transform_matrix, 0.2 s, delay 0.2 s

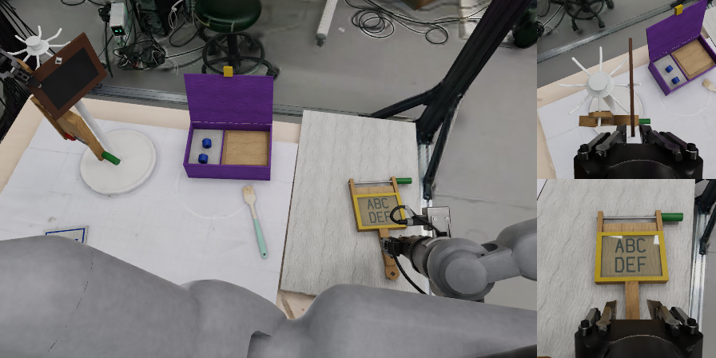R 310 -78 59, 43 9 -90, 20 -98 0, 42. L 376 645 409, 29 -12 -95, -38 -92 0, 17. Camera 6 173 872, 46 7 -88, 15 -99 0
right matrix: 0.878 0.201 0.434 0.310 0.180 -0.980 0.089 -0.078 0.443 0.000 -0.897 0.059; gripper: 0.042
left matrix: 0.875 -0.384 0.293 0.376 -0.366 -0.923 -0.118 0.645 0.316 -0.004 -0.949 0.409; gripper: 0.017

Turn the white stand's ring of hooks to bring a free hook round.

right matrix: 0.878 0.201 0.434 0.310 0.180 -0.980 0.089 -0.078 0.444 0.000 -0.896 0.059
left matrix: 0.876 -0.385 0.291 0.371 -0.365 -0.923 -0.121 0.646 0.315 -0.001 -0.949 0.421; gripper: 0.020
